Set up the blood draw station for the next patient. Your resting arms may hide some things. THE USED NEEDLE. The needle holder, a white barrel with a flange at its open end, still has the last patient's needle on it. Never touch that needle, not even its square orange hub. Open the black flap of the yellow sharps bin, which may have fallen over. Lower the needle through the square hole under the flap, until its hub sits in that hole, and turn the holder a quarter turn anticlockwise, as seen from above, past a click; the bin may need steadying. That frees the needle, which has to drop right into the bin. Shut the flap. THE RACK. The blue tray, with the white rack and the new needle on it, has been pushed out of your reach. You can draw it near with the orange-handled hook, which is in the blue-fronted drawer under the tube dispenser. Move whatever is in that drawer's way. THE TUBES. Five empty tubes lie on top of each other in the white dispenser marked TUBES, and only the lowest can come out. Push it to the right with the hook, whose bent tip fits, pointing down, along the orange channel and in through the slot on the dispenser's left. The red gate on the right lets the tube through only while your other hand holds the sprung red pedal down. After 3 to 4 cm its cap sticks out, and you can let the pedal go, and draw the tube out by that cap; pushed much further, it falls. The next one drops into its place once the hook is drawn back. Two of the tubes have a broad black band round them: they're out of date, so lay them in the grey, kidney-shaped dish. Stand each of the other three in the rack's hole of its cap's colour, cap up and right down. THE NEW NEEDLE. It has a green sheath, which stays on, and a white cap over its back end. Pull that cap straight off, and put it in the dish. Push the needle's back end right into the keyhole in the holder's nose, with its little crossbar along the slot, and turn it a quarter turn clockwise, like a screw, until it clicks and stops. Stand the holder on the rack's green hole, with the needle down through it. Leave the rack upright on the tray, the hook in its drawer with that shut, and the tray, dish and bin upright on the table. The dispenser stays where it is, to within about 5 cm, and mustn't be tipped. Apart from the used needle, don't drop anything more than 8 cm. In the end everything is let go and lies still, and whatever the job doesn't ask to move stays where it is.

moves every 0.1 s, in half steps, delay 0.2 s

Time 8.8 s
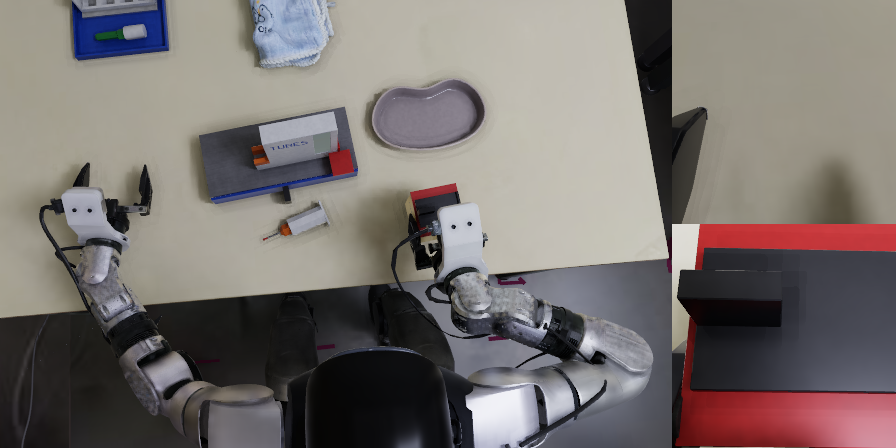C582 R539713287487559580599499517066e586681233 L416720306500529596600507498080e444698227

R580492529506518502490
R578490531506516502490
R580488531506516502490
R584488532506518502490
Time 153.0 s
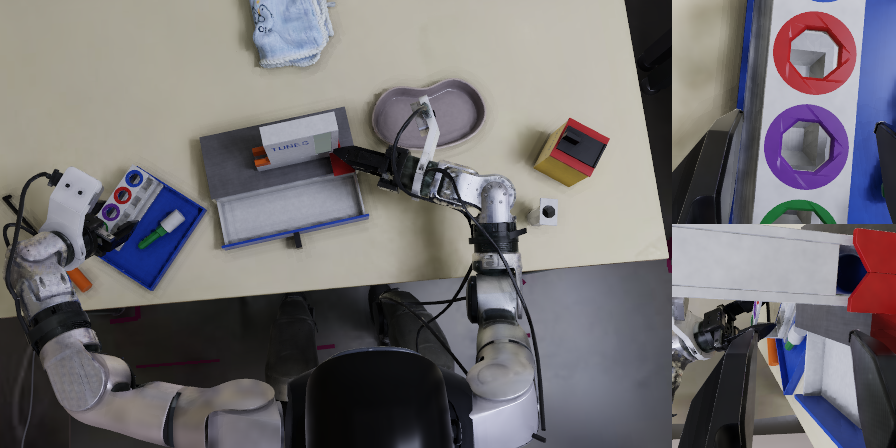C582 R500706305407518531522597510034e554698254 L419721288532582548586497448052e431673231

L499484512506502502500
L501488510506502502500
L501488510506504502500
L499484512506504502500
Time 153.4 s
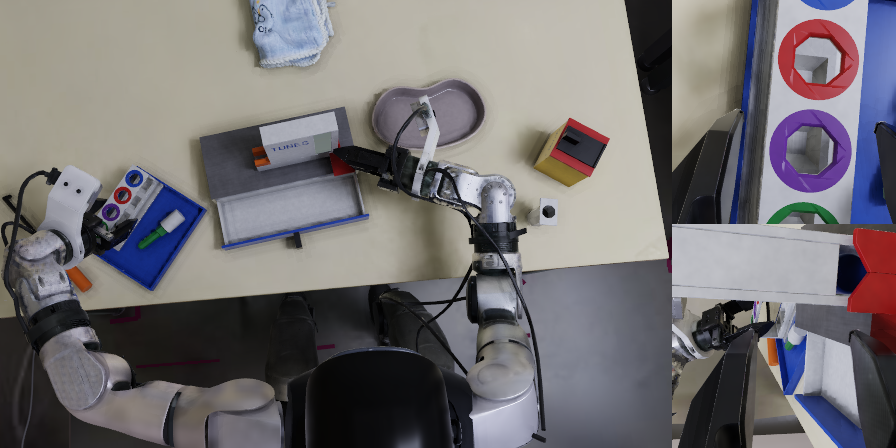C582 R500706305407518531522597510034e554698254 L419720288532581548585497448052e431673231

L499484512506502502500
L501486510506502502500
L501486510506502502500
L499484512506504502500
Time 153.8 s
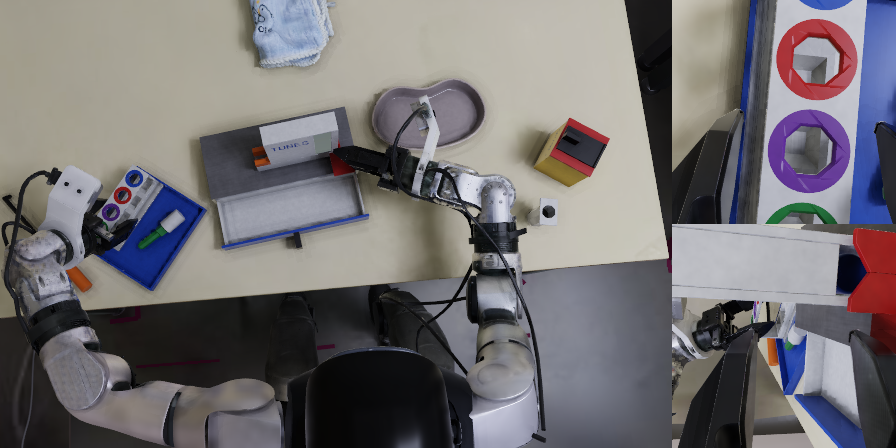C582 R500706305407518531522597510034e554698254 L419720288532582548585497448052e431673231

L497482512508502503500
L497484512506502502500
L499486510506504502500
L499484512508504503500
